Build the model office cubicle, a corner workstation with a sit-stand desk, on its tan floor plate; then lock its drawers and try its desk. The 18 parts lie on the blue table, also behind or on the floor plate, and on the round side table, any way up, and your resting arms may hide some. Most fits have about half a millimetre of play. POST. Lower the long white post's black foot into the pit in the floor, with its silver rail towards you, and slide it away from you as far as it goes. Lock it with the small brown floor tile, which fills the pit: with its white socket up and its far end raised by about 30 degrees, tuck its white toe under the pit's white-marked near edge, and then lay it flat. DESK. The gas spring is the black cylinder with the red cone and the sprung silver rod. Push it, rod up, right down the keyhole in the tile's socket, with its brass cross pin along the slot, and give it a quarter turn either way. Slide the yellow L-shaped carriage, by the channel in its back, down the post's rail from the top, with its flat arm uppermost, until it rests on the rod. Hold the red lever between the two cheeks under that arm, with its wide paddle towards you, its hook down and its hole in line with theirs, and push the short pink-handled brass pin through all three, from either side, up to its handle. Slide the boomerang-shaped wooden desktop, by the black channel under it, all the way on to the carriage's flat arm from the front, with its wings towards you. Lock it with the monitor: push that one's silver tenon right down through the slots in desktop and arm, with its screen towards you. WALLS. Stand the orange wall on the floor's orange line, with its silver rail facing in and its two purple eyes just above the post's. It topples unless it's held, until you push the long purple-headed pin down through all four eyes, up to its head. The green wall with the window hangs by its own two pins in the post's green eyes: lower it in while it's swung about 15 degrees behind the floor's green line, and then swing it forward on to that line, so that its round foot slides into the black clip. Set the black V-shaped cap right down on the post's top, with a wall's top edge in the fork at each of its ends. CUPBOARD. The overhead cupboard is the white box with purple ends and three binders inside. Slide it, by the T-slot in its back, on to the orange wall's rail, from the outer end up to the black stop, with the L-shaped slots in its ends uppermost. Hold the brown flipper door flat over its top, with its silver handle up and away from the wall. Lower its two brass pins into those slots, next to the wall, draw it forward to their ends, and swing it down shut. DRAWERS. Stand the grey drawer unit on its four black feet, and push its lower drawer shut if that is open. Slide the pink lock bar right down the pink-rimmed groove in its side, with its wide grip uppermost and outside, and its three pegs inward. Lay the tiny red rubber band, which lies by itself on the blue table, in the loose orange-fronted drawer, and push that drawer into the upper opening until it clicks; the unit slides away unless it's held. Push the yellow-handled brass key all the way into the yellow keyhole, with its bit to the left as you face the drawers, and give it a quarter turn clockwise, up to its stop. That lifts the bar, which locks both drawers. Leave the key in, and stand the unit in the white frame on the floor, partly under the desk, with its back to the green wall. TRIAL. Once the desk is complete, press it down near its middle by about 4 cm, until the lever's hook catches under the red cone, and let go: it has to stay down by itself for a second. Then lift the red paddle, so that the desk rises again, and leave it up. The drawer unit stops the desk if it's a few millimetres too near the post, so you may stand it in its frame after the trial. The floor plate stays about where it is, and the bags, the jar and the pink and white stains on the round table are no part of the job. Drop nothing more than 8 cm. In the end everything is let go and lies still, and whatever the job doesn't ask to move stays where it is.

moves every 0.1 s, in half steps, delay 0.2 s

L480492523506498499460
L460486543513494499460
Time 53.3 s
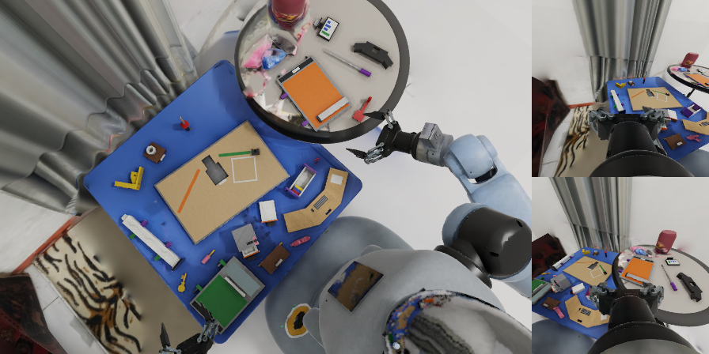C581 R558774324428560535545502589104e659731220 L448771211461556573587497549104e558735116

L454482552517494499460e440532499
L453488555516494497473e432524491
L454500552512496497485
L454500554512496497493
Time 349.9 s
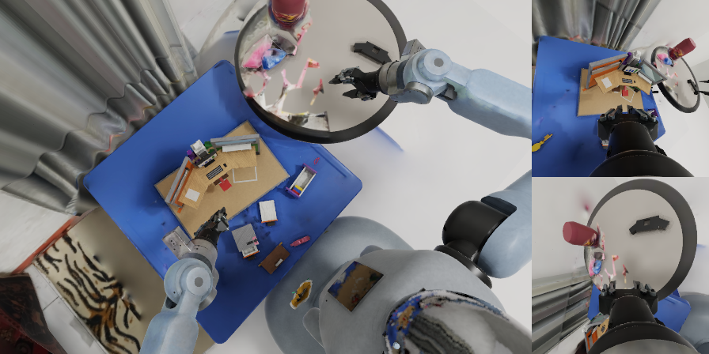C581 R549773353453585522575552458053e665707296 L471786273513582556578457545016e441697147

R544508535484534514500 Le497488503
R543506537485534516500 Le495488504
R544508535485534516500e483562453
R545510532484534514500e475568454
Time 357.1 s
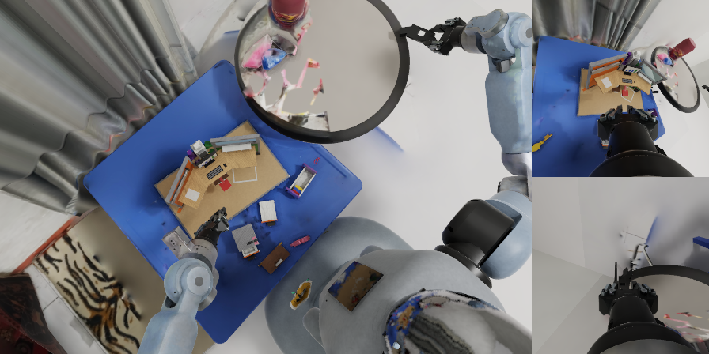C581 R614776392480587545451531419036e651744277 L471786273513582556578456545016e440694148

R543486511504502485490
R558480515505502478490e535460504
R568472519506502475490e539450508
R543482511501502484490
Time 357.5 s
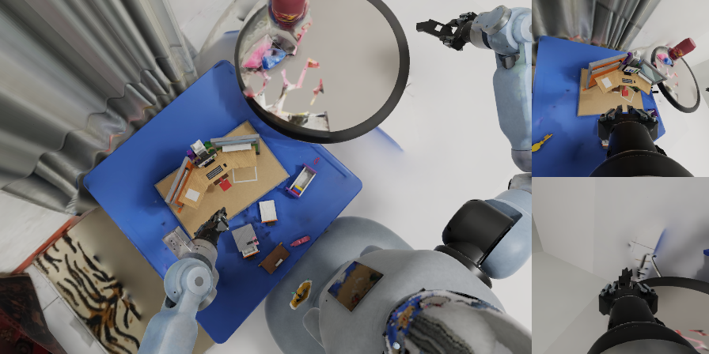C581 R623775395490588547453538420036e654740278 L471786273513582556578456545016e440694148

R543482511501502484490
R555472514503502479490
R566466518506502475490
R541478512504502485490
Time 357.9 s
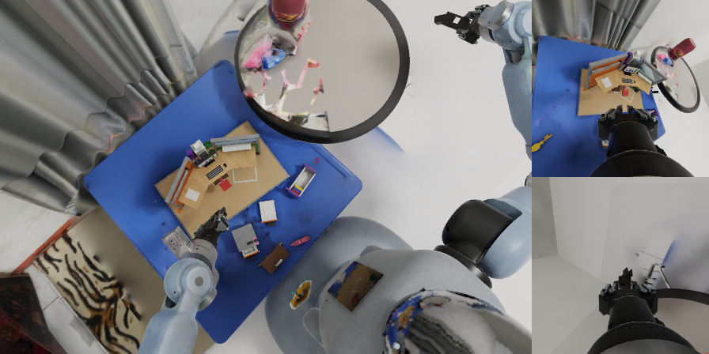C581 R636769398506586550459548422036e661732280 L471786273513582556578456545016e440694148

R553468515504502480490e520462506
R581450522507504468490e527448510
R592430528509504463490
R582428524507504464490
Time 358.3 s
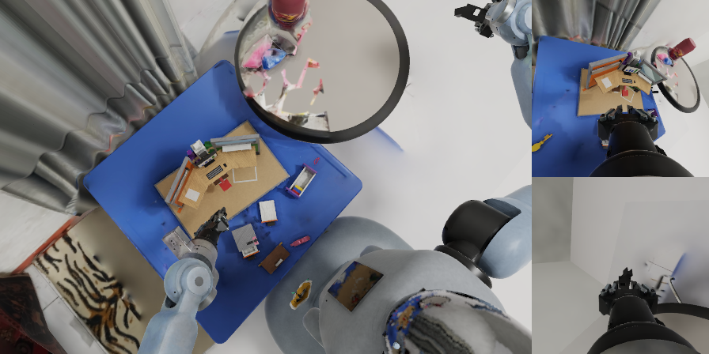C581 R648763402520582553466557425036e664725281 L471786273513582556578456545016e440694148

R578420526507502464490
R575420525507502464490
R573414524507502464490
R564408524508502465490
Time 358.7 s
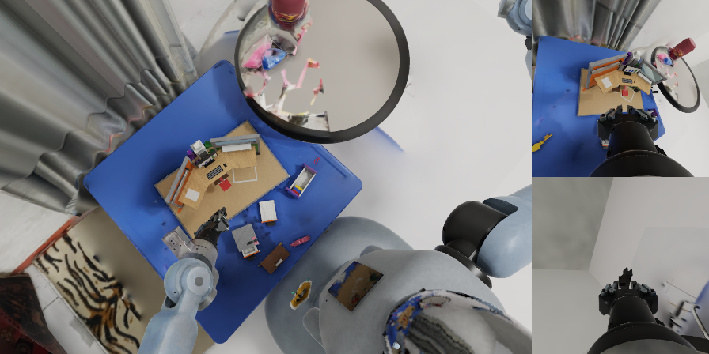C581 R666748407542570557481569430036e668715284 L471786273513582556578456545016e440694148

R557404522510502465490
R552404522510502465490
R543400522507500464490
R538394520507500464490
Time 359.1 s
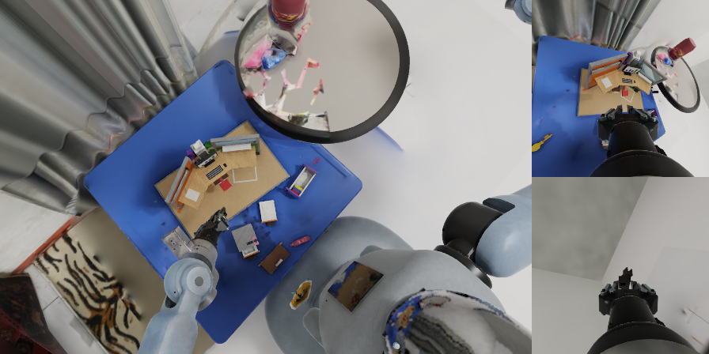C581 R679729412559553561499576435036e670708286 L471786273513582556578456545016e440694148

R531392519510502465490
R528392518510502465490
R517390518508500465490
R510390517508500465490
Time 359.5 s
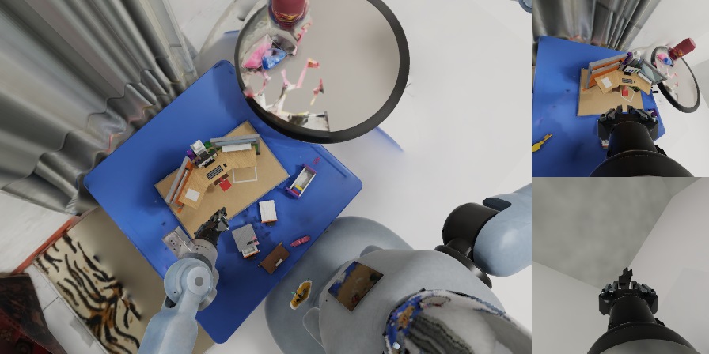C581 R687707416571531563519578440036e671702289 L471786273513582556578456545016e440694148

R501386517510500465490
R499388516510500465490
R491388513509498467490
R481390511509498467490
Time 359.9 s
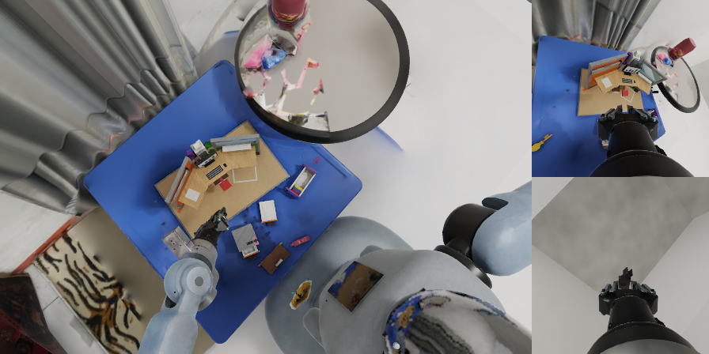C581 R690684419577508564539574445036e670697292 L471786273513582556578456545016e440694148

R474388510511500466490
R472390511510500465490
R464392508510498465490
R456398505509498467490
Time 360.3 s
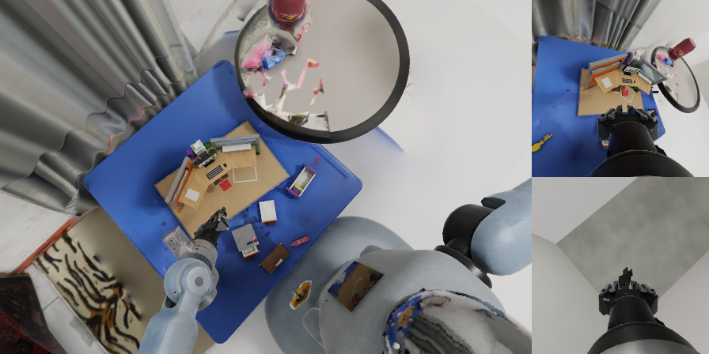C581 R686660421575484564557566450036e669694295 L471786273513582556578456545016e440694148

R448398506509498467490
R445396505511498466490e493472519
R439404502511500466490e492472517
R429410499511500466490
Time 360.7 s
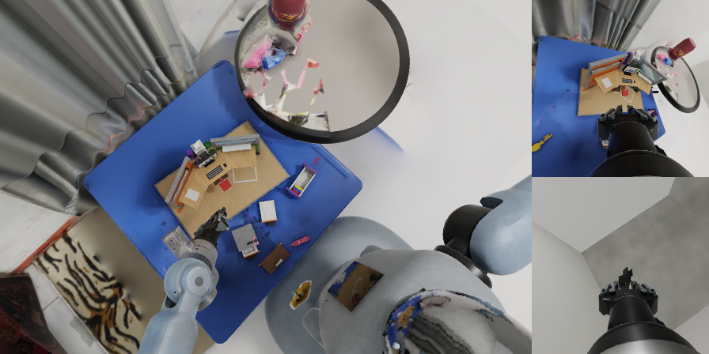C581 R678638422568461563572553455036e668691298 L471786273513582556578456545016e440694148

R422416498509498467490
R426416497509498467490
R421420495511498466490
R413426492512498468490
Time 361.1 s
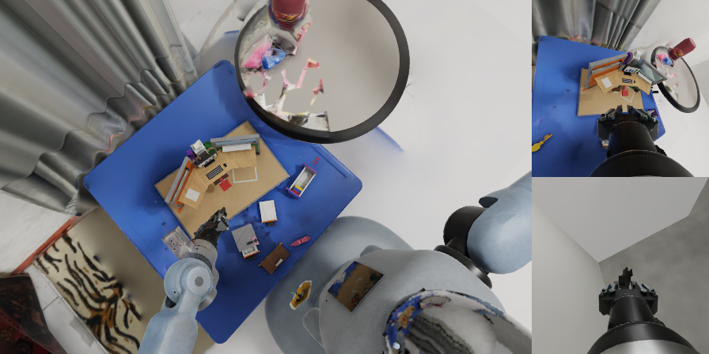C581 R663619422555441559583536458036e666687302 L471786273513582556578456545016e440694148

R408434492512498468490
R405436489512496468490
R419450491508498474490
R431460490508498479490
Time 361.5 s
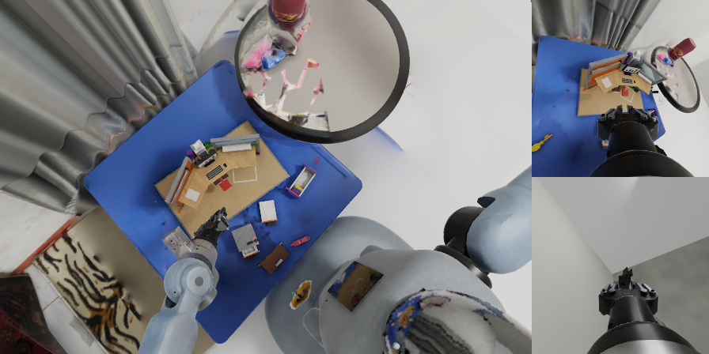C581 R646604420538425554591518462036e663686305 L471786273513582556578456545016e440694148

R434464491508498479490
R460478494505500487490
R457482493505500487490
R440478490507498481490
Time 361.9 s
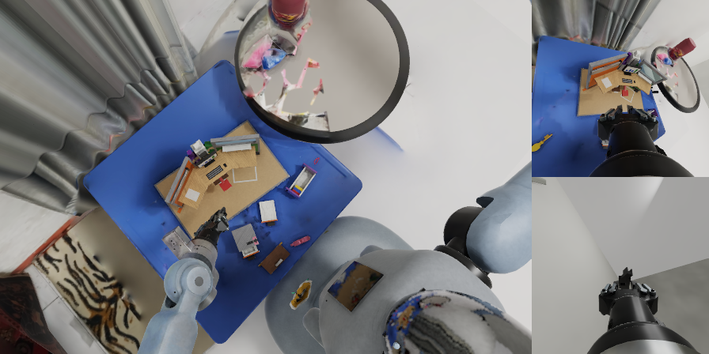C581 R632596418525417550593506463036e661685308 L471786273513582556578456545016e440694148

R428474487507496481490
R454484490504498489490
R454484490506498489490
R437478487507498481490
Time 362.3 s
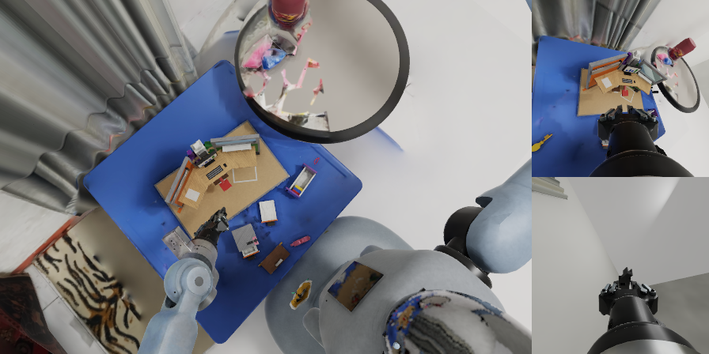C581 R622592416515413547593496464036e660684310 L471786273513582556578456545016e440694148

R425476486508498479490
R456484491506500489490
R456492490506498489490
R438492484508498483490
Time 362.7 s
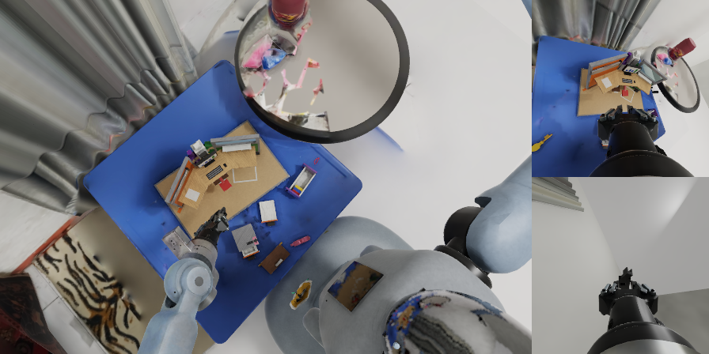C581 R610588413503410543592487464036e658683311 L471786273513582556578456545016e440694148

R424492482509496481490
R448496488505498487490
R455496488506498489490
R437494483508498483490
